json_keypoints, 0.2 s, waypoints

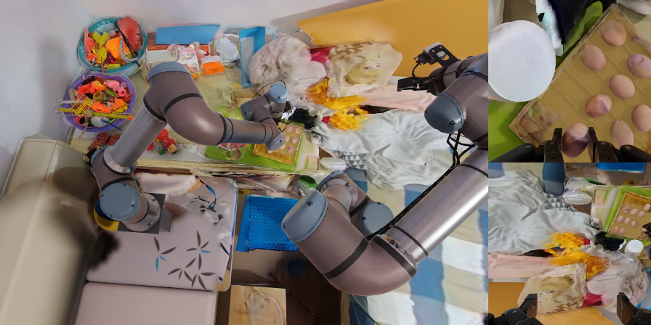R 376 -474 598, 46 4 -89, -3 100 3, 88. L 464 -88 93, 0 1 -100, -87 -50 0, 31. Camera -154 8 1295, 34 2 -94, 7 -100 1
{"right": {"points": [321.1, -479.3, 704.4, 377.6, -528.2, 596.2, 374.0, -420.8, 599.2]}, "left": {"points": [464.7, -88.6, 213.0, 442.3, -100.7, 93.0, 486.4, -75.3, 93.1]}}

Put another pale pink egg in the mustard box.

{"right": {"points": [321.2, -479.3, 704.4, 377.7, -528.2, 596.2, 374.0, -420.7, 599.3]}, "left": {"points": [464.3, -88.3, 183.0, 455.6, -93.0, 63.0, 473.2, -83.0, 63.1]}}
